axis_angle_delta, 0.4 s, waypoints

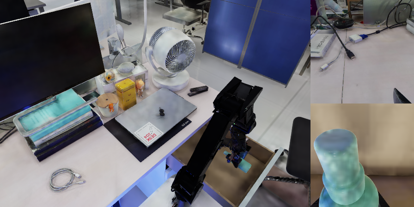R -37 -649 117, -30 1 -96, 3 -100 -2, 44. L 241 283 339, 98 -9 -19, -9 -100 -1, 87. Camera -155 -34 921, 55 -51 -67, -68 -73 0

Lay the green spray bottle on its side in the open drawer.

right position: -0.3 0.2 -6.7; rotation: -0.12 0.85 -0.52 0.7; gripper: 0.0
